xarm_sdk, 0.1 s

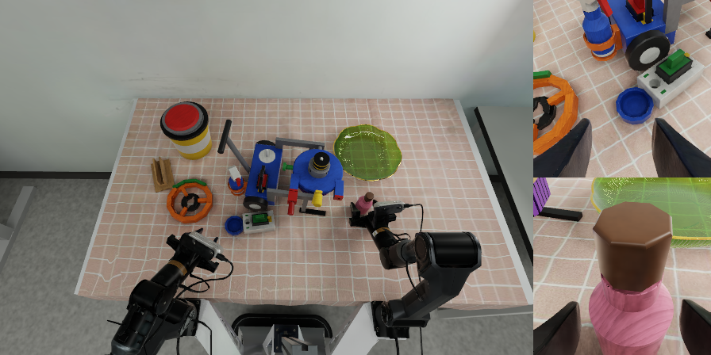R 334 -267 41, 88 12 -47, 13 -99 0, 68. L 181 217 174, 73 -32 -61, -48 -86 -13, 41. Camera -42 36 947, 47 2 -88, 1 -100 -2
right.set_servo_cartesian([334.0, -267.2, 40.7, -179.9, -62.2, 7.7])
right.set_gripper_position(573)
left.set_servo_cartesian([181.1, 217.1, 174.5, -167.6, -51.6, -39.1])
left.set_gripper_position(345)

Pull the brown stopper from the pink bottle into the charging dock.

right.set_servo_cartesian([333.5, -267.8, 41.1, -179.9, -62.3, 7.9])
right.set_gripper_position(569)
left.set_servo_cartesian([187.3, 180.2, 189.2, -169.7, -46.0, -48.4])
left.set_gripper_position(335)
